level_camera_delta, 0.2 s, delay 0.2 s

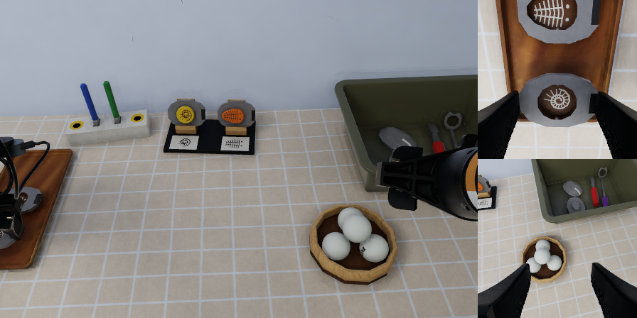R 193 306 261, 10 76 64, 99 1 -16, 65. L -372 480 330, -1 100 10, 100 0 3, 72. Camera 525, -2 71 70, 100 2 0

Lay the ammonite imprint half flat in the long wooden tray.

R500500500500500500501 L502519501499500499485
